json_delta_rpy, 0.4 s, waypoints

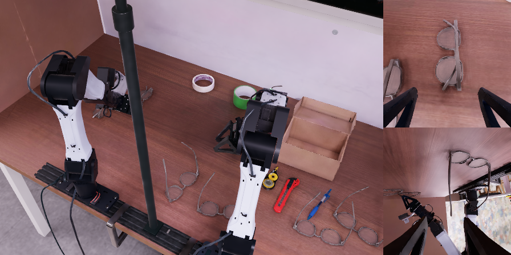R 287 -53 143, -35 74 -58, -93 -35 10, 45. L 372 370 53, 70 6 -71, 9 -100 0, 76. Camera -430 -374 1021, 60 35 -72, 50 -87 0

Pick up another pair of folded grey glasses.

{"right": {"position": {"x": 0.1, "y": -0.2, "z": -0.1}}, "left": {"position": {"x": 42.5, "y": 1.3, "z": -43.6}, "rotation": {"roll": -0.1, "pitch": 0.3, "yaw": -0.1}}}
